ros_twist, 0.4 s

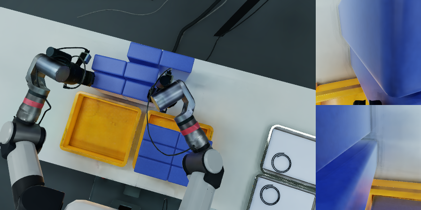R 450 -38 189, 0 17 -99, -1 -99 -17, 0. L 455 286 187, 8 -30 -95, -4 -95 30, 0. Camera 338 -70 1269, 8 3 -100, 26 -97 -1

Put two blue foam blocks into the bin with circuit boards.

right_twist: {linear: {x: -0.005, y: 0.008, z: 0.101}, angular: {x: 0.00, y: 0.00, z: 0.00}}
right_gripper: {position: 0.000}
left_twist: {linear: {x: -0.008, y: -0.009, z: 0.098}, angular: {x: 0.00, y: 0.00, z: 0.00}}
left_gripper: {position: 0.000}
